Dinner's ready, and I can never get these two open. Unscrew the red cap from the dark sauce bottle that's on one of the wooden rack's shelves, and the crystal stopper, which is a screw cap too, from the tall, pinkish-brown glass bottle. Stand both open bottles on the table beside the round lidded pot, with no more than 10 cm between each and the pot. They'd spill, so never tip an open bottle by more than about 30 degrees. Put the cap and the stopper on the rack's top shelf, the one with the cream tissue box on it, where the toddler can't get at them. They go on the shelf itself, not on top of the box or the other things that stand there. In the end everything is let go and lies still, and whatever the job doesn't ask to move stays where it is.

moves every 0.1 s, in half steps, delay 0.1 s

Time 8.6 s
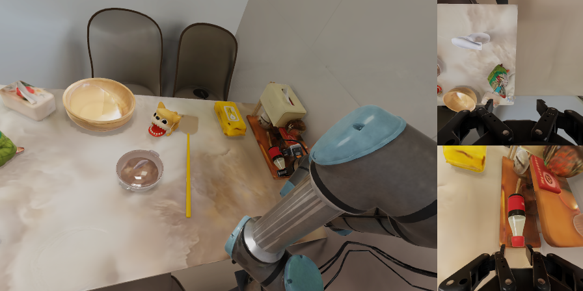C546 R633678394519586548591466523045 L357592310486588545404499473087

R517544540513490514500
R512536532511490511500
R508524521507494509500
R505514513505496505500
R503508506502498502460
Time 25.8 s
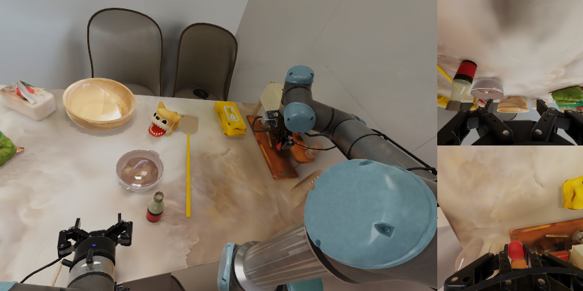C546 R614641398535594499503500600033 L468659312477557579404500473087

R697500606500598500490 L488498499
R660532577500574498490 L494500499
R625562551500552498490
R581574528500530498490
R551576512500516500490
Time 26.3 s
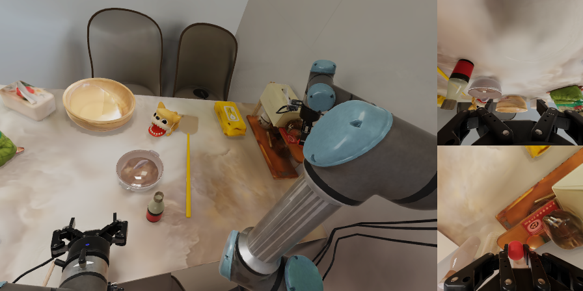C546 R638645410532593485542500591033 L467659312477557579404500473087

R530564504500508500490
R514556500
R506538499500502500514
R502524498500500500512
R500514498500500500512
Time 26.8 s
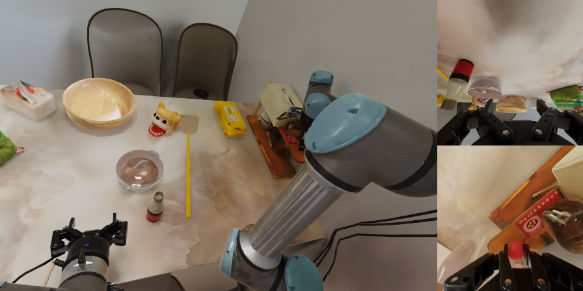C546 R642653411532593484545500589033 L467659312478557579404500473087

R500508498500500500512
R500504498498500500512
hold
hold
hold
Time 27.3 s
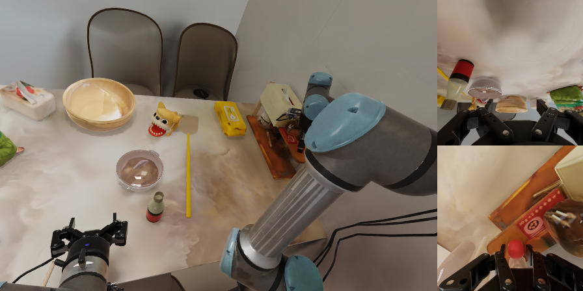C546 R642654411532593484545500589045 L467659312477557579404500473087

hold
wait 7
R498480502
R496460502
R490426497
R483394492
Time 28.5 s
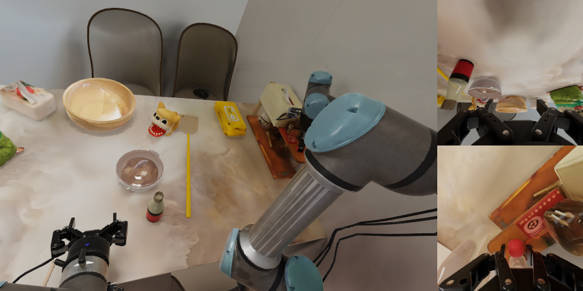C546 R642651411532593483545501589045 L467659312477557579404500473087

R459388453502486500500
R438390414502474500500
R435404368502460500500
R441420330500450500500
R476426310500446500500
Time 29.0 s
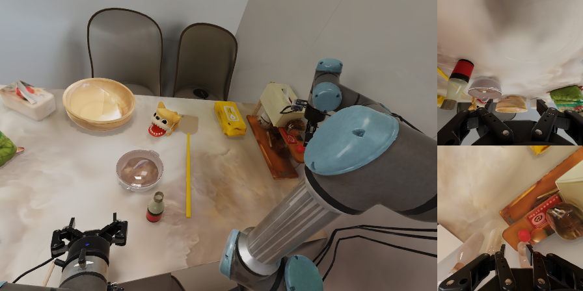C546 R635635400534593488534500594045 L467659312477557579404500473087

R511428302500444500500
R534424299500444500500
R544418300500444500500
R537412303500444500500
R527410308500444500500
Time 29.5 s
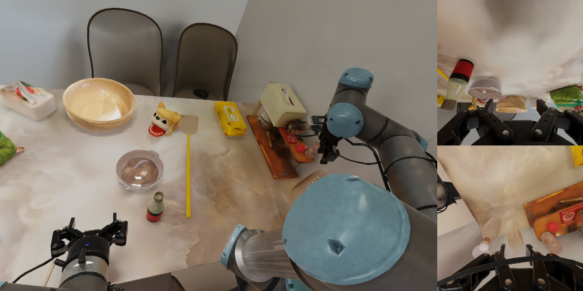C546 R638623370535593498506500600045 L467659312477557579404500473087

R525454340500446500520
R525500374500446500520
R524534418500456498528
R521554454500464498528
R517546478500476498517
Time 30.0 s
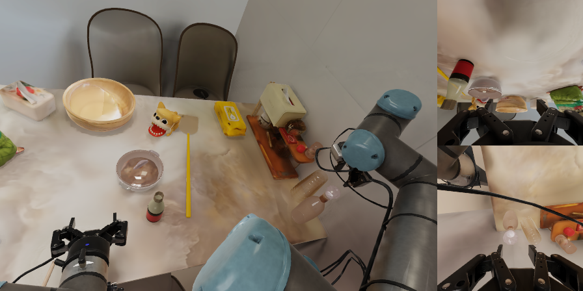C546 R642620350535593508479500598065 L467659312477557579404500473087

R509532489500486500508
R504518496500492500500
R502510498
R500504498
R500502500
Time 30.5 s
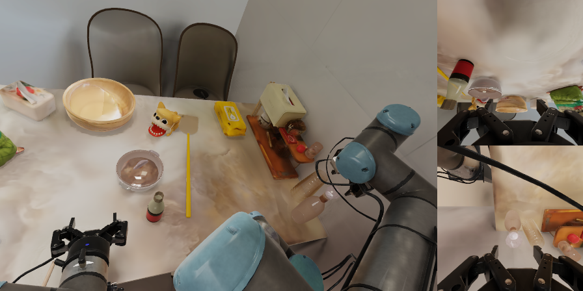C546 R643623349534593510473500596073 L467659312477557579404500473087

R500502500
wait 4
R506516501
R512534503
R519558506500502500495
R527578507500500500495
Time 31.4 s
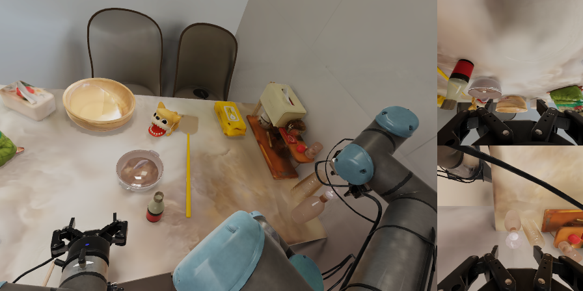C546 R644626349534593510473500596073 L467659312477557579404500473087

R529586509500500500492
R531590510500500500492
R525576507498500500495
R519562506
R514540504
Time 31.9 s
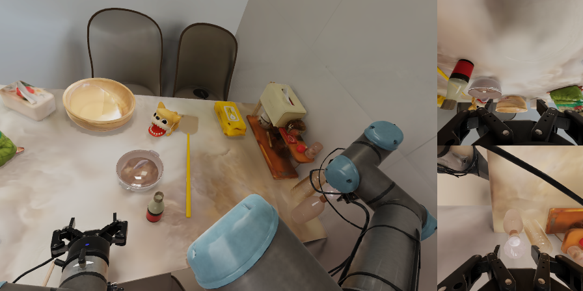C546 R648638351535593510473500596065 L467659312477557579404500473087

R508524501
R504514500500500500460
R502506498500500500460
R502504500500500500460
hold
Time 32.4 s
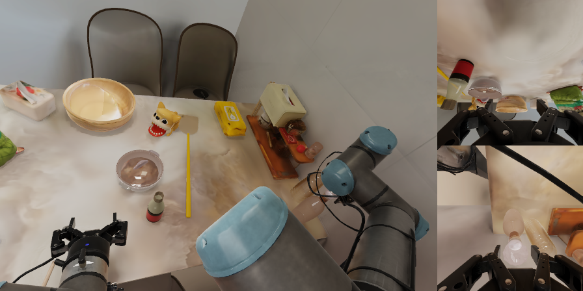C546 R649641351535593510473500596054 L467659312477557579404500473087

R500500500500500500460
R500500500500500500460
R500500500500500500460
R500500500500500500460
R500500500
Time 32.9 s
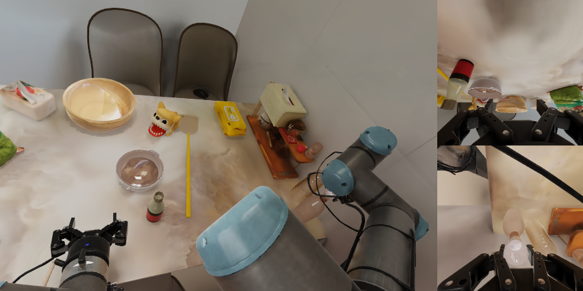C546 R649641351535593510473500596047 L467659312477557579404500473087

hold
R498500500
R498500500
R498484500
R498468498
R492442497
R486418496
R480412496
R477412493
R481432494
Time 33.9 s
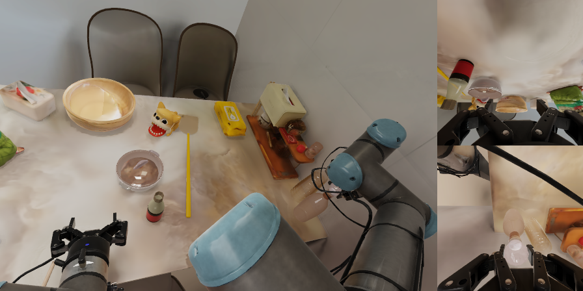C546 R647632350534593509473500596047 L467659312477557579404500473087

R486454496
R492472497
R496484500
R500490500
R500492500
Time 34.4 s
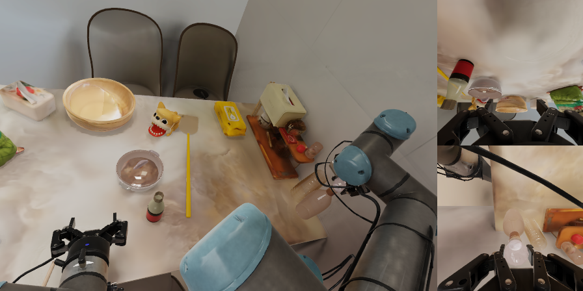C546 R645627350534593509473500596047 L467659312477557579404500473087

R502494500
R502496500
hold
hold
hold
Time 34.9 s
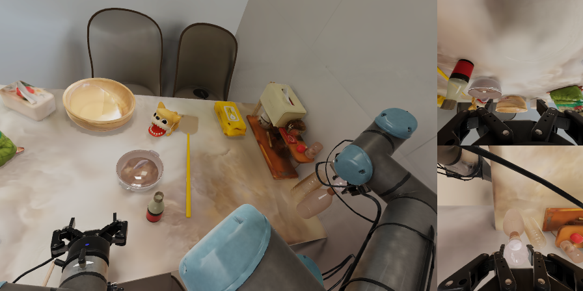C546 R645626350535593510473500596047 L467659312477557579404500473087

hold
R479490506
R459480509
R423460517
R393444522
R360424530
R335410535
R314402537
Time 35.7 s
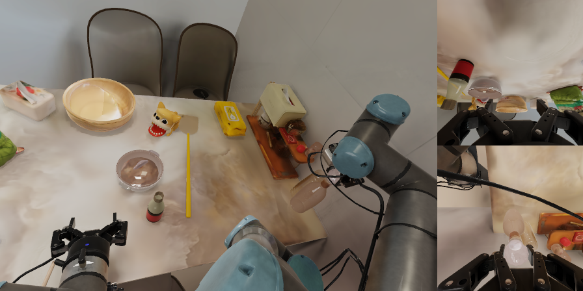C546 R631618353535593510473500596047 L467659312477557579404500473087

R302398537
R295398534
R291400532
R287404529
R283406527
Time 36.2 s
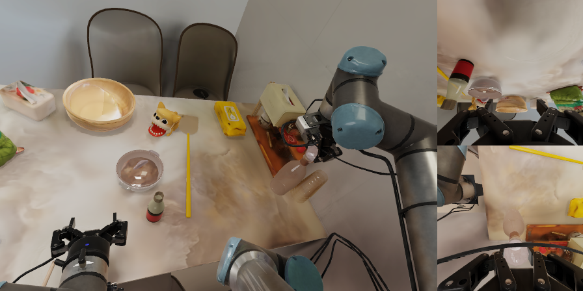C546 R601603359534593510473500596047 L467659312477557579404500473087

R282412523
R278414520
R277420516
R275424512
R272432507
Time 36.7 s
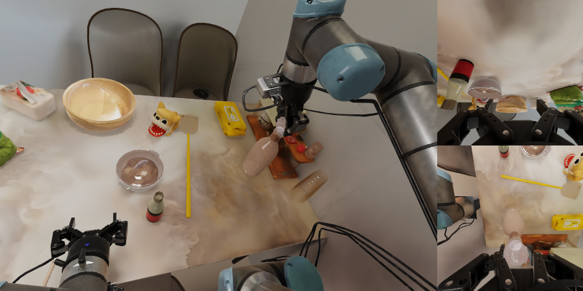C546 R568590363534593510473500596047 L467659312477557579404500473087

R270438503
R267454493
R264468484
R266494468
R269516459
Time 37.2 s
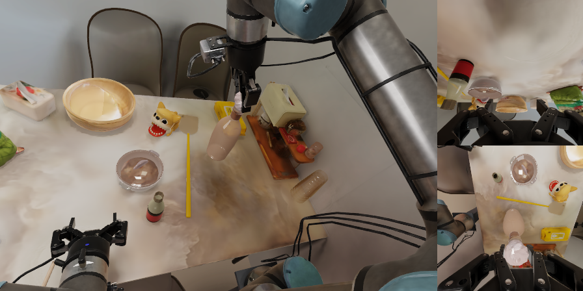C546 R534582363535593510473500596047 L467659312477557579404500473087

R277546442
R287570431
R302598418
R315616410
R328634401
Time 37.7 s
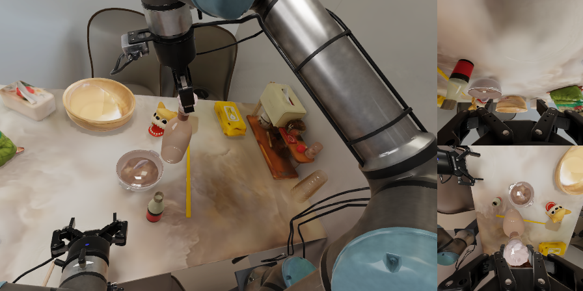C546 R502591354535593510473500596047 L467659312477557579404500473087

R339644396
R347652393
R352656392
R357656395
R363654397
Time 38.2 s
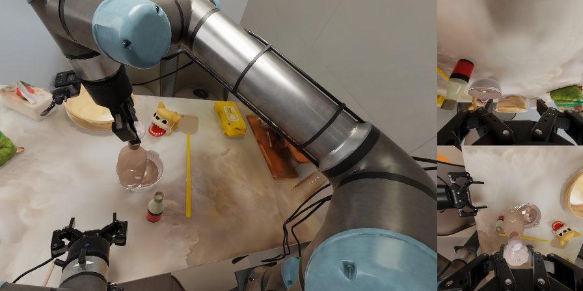C546 R478612340534593510473500596047 L467659312477557579404500473087

R393650417
R421644436
R452624460
R473604475
R487580486
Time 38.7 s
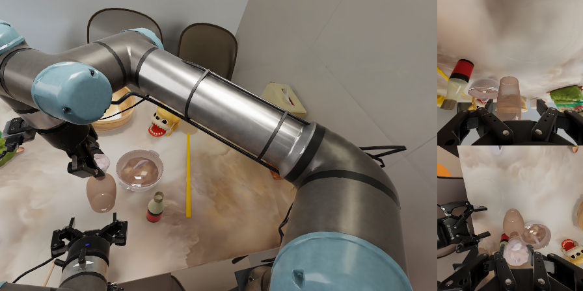C546 R464633330534593510473500596047 L467659312477557579404500473087

R495562491
R499542494
R500528496
R500518496
R500510496
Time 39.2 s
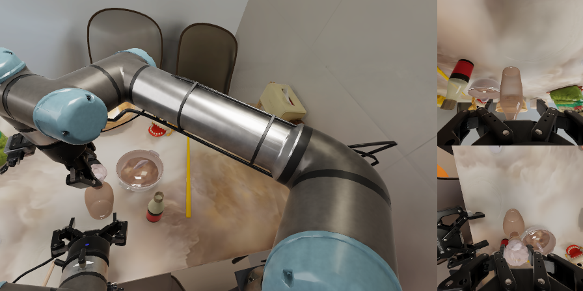C546 R464640329534593510473500596047 L467659312477557579404500473087

R500506496
R500506496
R500504498
hold
hold
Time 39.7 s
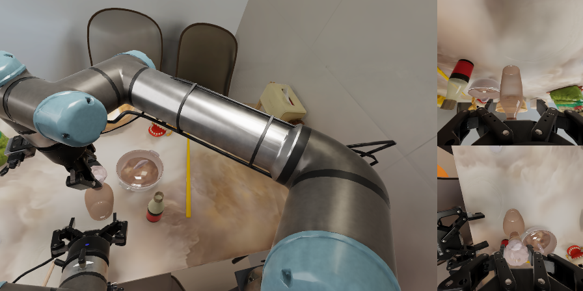C546 R464640329535593510473500596047 L467659312477557579404500473087

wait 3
R500502500 L496508514
R500506500 L495518526
R500506500 L490534547
R500506500 L487546563
R502506500 L483556575
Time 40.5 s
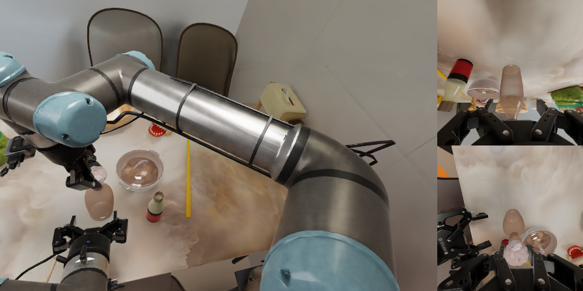C546 R464641329535593510473500596047 L466661315478557579404500473087

R502504500 L480562582
R502504500 L480560582
R500504500 L479558580
R500504500 L482548566
R500504500 L486538553
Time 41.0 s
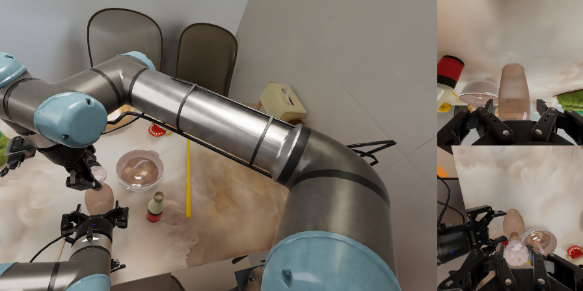C546 R464641329535593510473500596047 L464670327478557579404500473087

R500504500 L490524535
R500504500 L494514519
R500504500 L495508511500500500460
R502504500 L497504506500500500460
R502504500 L498502502500500500460
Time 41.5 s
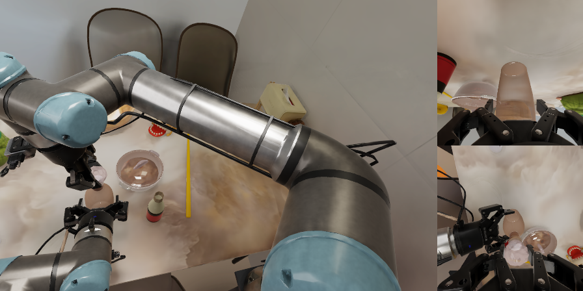C546 R464641329535593510473500596047 L463673331478557579404500473087

R502504500
R500504500 L498502500500500500460
R500504500 L500500500500500500460
R500504500 L500500500500500500460
R500504500 L500500500500500500460
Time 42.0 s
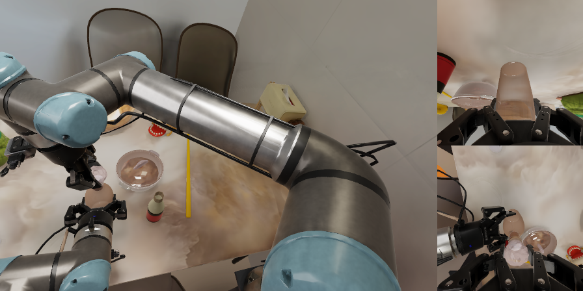C546 R464641329535593510473500596047 L463673331478557579404500473072

R500504500
R502504500
R502504500
R502504500
R500504500500482500490
R500504502500466500490
R500504504500432500490
R498504504500404500490
R497502506500384500490
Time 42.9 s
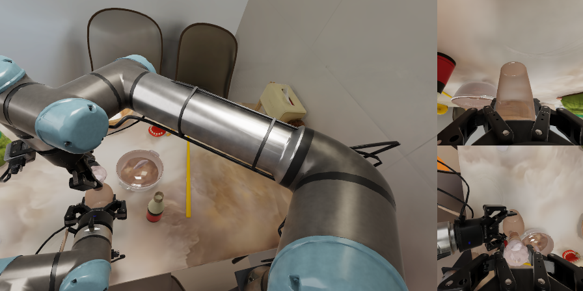C546 R463641329532593516456500590047 L463673331478557579404500473072

R495502505500370498490
R495500505500364498490
R500500500500500500490
R500500500500500500490
R500498500
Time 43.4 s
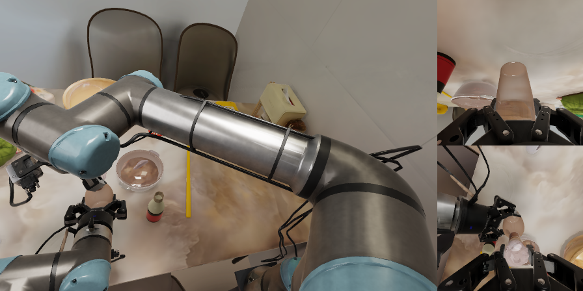C546 R463641329526594524432500573047 L463673331478557579404500473072

hold
hold
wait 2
R500498500500488500490
R500498500500478500490
R498498502500456500490
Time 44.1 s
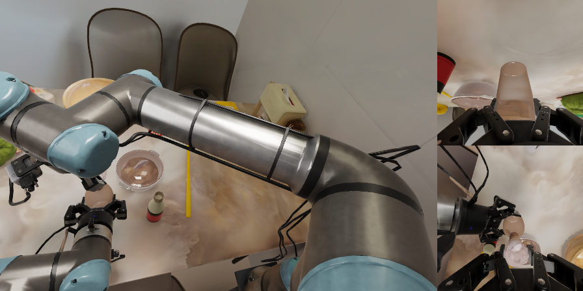C546 R463641329526594524432500573047 L462673331478557579404500473072

R498496502500438500490
R498496502500418500490
R496496502500404500490
R496496502502394502490
R494494501502388502490
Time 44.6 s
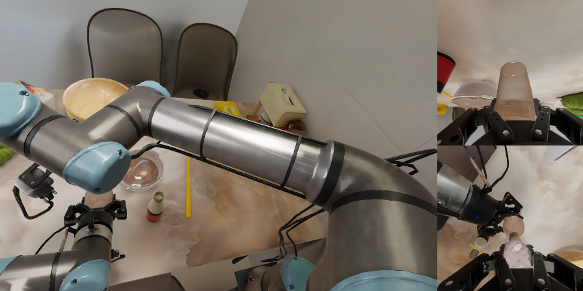C546 R463641329515594531409501542047 L462673331477557579404500473072

R494494501502386502490
R494492499502384502490
R494490499502384502490
R494490497502384500490
R494488497502382500490
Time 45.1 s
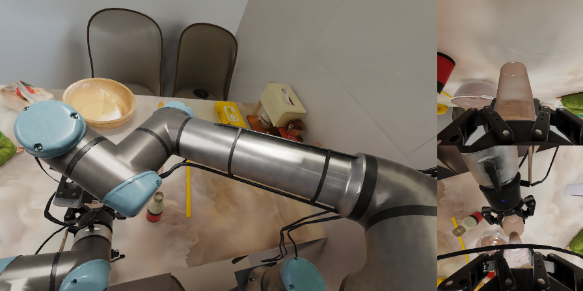C546 R462640329494594534401500484047 L462673331477557579404500473072

R494488497502382500490
R495488495500394502490
R496488498500406502490
R496476498500432502490
R496468498500456502490
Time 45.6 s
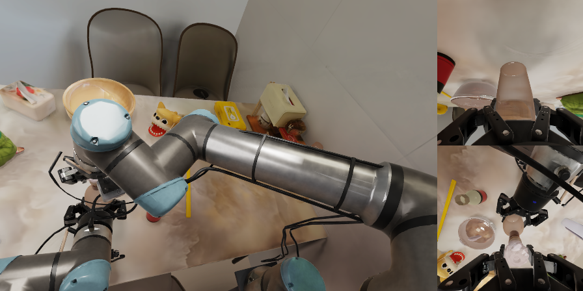C546 R462639329478594526424500435047 L462673331477557579404500473072

R498454498502476502490
R500442498502488500490
R500450500
R500464500
R500478500
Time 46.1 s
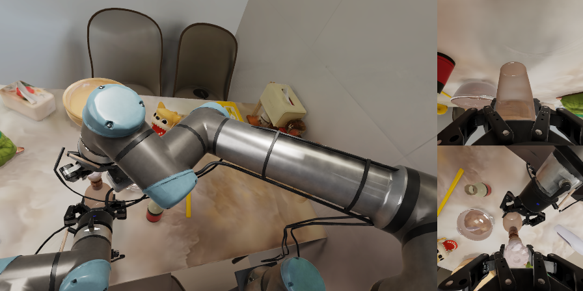C546 R461632329475594524432500427047 L462673331477557579404500473072

R502488500
R502494500
R502496500
hold
hold
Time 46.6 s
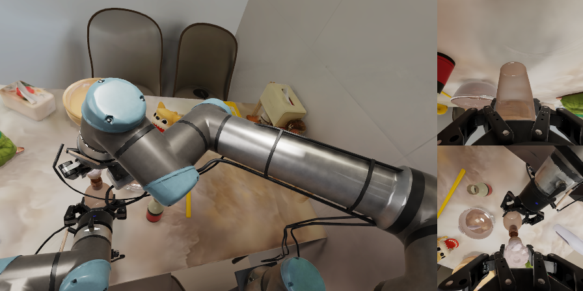C546 R461631329474594524432500427047 L462673331477557579404500473072

hold
hold
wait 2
R521502509500506500490 L502500500500500500515
R544502517500512500490 L502500500500500500515
R585504534500522500490 L502500500500500500515
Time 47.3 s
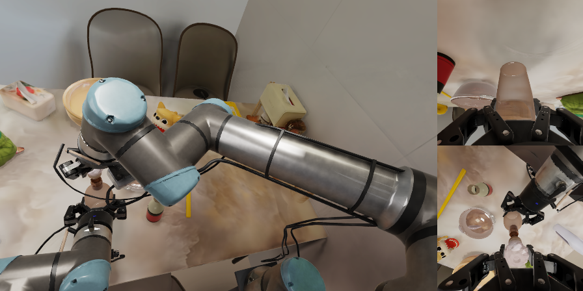C546 R463630329475594524431500427047 L462673331477557579404500473072

R617504548500528500490 L502500500500500500515
R654506562500538502490 L502498498500500500515
R681508574500544502490 L502496498
R700508580500550500490 L506486481
R711508585500552500490 L510474465
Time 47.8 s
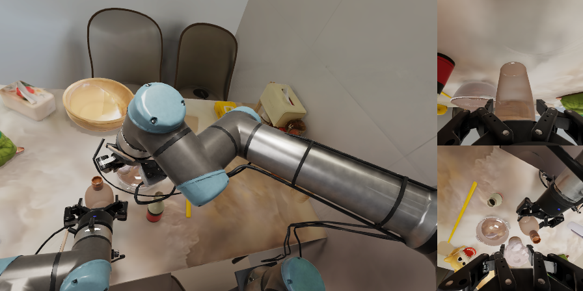C546 R483631338479593529419500441047 L462673331477557579404499473087

R719510586500554500490 L520452436
R723510587500554500490 L524434412
R723510587500556500490 L528424399
R724510585500556500490 L529418391
R724510585500556500490 L525428404
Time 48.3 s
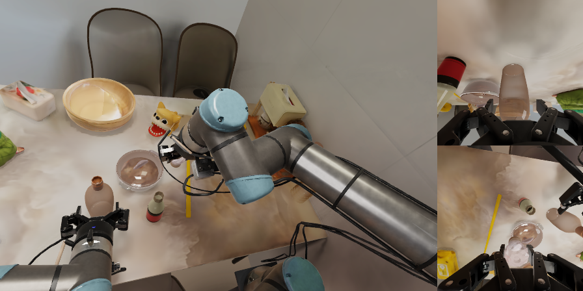C546 R516632352488593534406500466047 L466665320477557579404499473087

R724510585500554500490 L520440420
R724510585500554500490 L513458445
R724510585500554500490 L508474467
R724508585500554500490 L504486480
R724508585498556500490 L503492490
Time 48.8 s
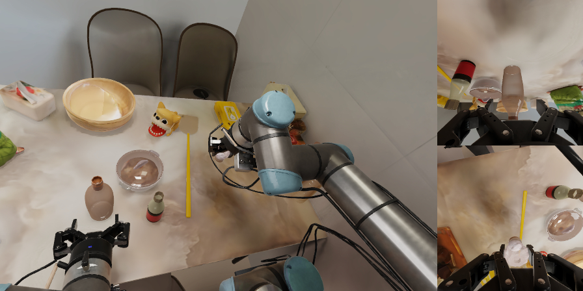C546 R550633365498593536400500494047 L468658310477557579404499473087

R724508585498556500490 L500496496
R726508585500556502490
R726510585500554502490
R726510585500554500490
R726510585500554500490
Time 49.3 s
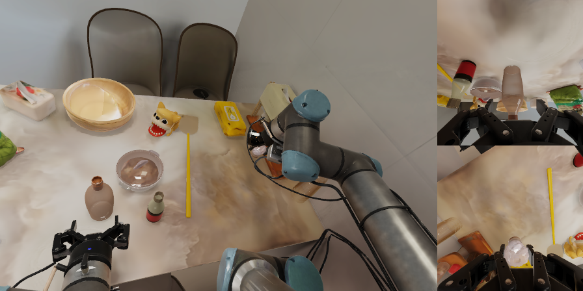C546 R583634378508593535403500522047 L469657309477557579404500473087

R725506587500554500490
R725506587500556500490
R725506587500556500490
R722512584500556500490
R716518584500554500490
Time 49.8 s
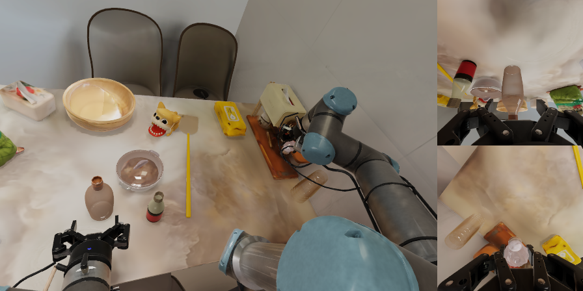C546 R617635392518593531413500549047 L469657309478557579404500473087

R675546571500542500490
R632572558500528500490
R586580540500516500490
R551580526500508500490
R528570515
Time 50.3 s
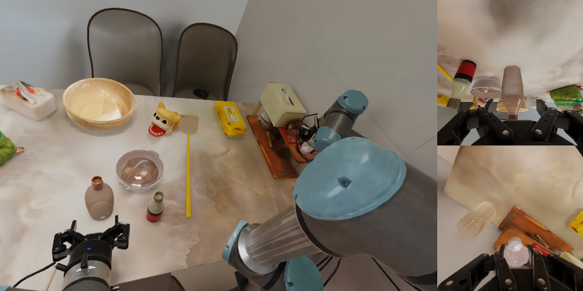C546 R638643401523593528423500563047 L468657310477557579404500473087

R515558508
R507542505500502500514
R504526502500502500513
R502516500500500500513
R500508500500500500513
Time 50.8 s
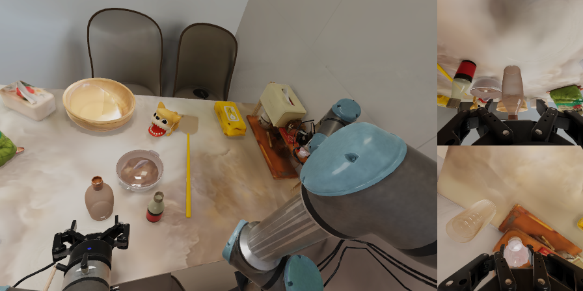C546 R640650402523593528423500564047 L468657310477557579404500473087

R500506500500500500512
hold
hold
hold
hold
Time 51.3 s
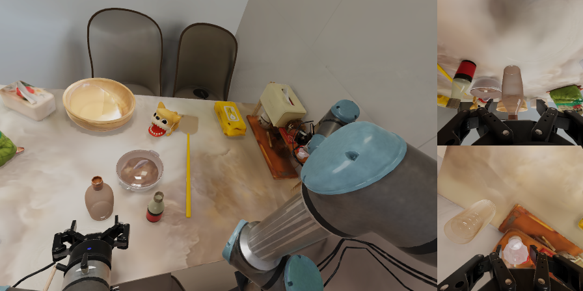C546 R640651402523593528423500564060 L468657310477557579404500473087

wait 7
R498478498
R498456498
R489418493
R481386490
R446368482500500500514
R414358474500500500514
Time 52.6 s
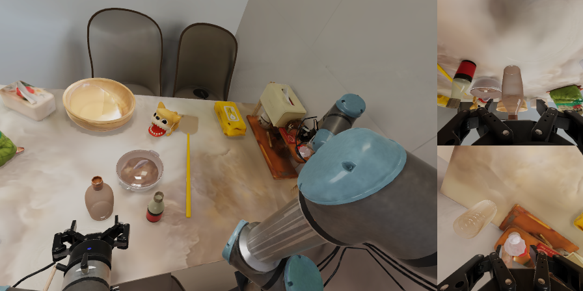C546 R639641401523593527423500564060 L468657310477557579404500473087

R393372471500500500524
R383388470500500500524
R396412474500500500518
R412434478500500500514
R439456485500500500507
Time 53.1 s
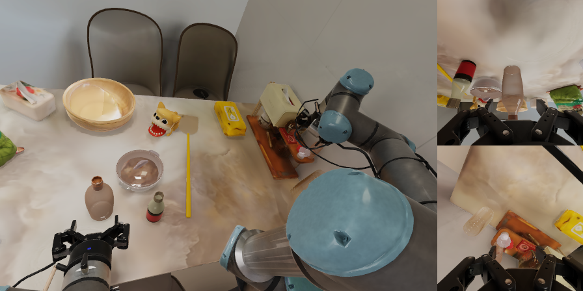C546 R623624397523593527423500564084 L468657310477557579404500473087

R463472490
R478484495
R490492499
R494496499
hold
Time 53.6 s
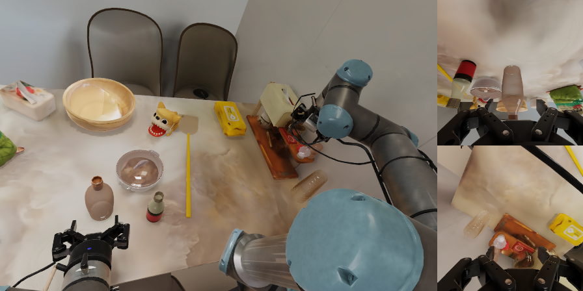C546 R619621396523594527423500564087 L468657310477557579404500473087

hold
hold
hold
hold
hold
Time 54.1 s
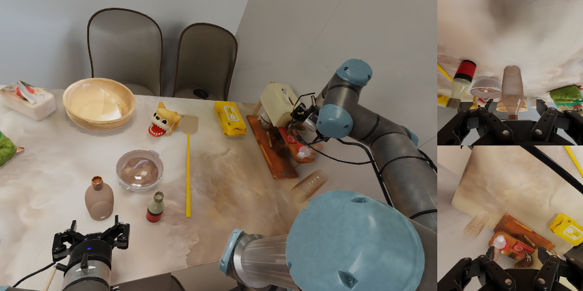C546 R618621396523593527423500564087 L468657310477557579404500473087

hold
hold
hold
hold
hold
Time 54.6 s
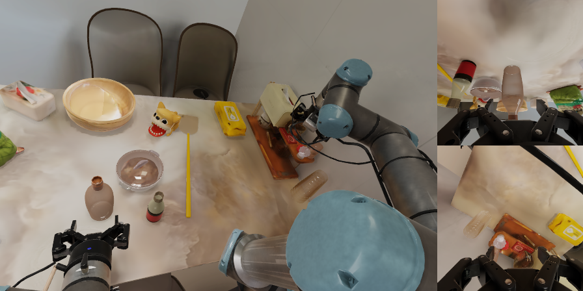C546 R618621396523593527423500564087 L468657310477557579404500473087

hold
hold
hold
hold
hold
